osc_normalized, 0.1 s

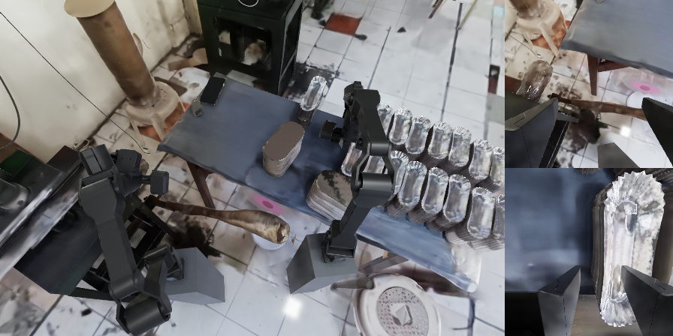R 315 -360 142, 0 -16 -99, -54 -83 13, 37. L 238 293 234, 63 -8 -77, -20 -98 -6, 75. Camera -153 -2 915, 48 -3 -87, -10 -99 -2

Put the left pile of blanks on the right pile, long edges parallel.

[0.099, 0.107, 0.035, 0.074, -0.043, 0.106, -0.38, 0.027, -0.152, -0.033, 0.056, -0.020, -0.104, -0.46]
